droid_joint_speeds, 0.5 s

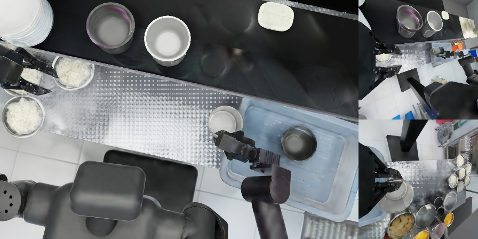R joints 43 -53 -29 -142 0 31 68, 274 -267 244, 19 47 -86, 97 -20 11, 10. L joints -95 87 -56 -129 42 38 -94, 305 240 556, -4 -50 -86, -97 24 -10, 35. Camera 198 -137 1509, 9 1 -100, 21 -98 0

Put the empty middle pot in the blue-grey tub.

[0.02, 0.11, -0.39, 0.73, -0.11, -0.53, 0.21, 1.00, 0.00, 0.00, 0.00, 0.00, 0.00, 0.00, 0.00, 0.65]
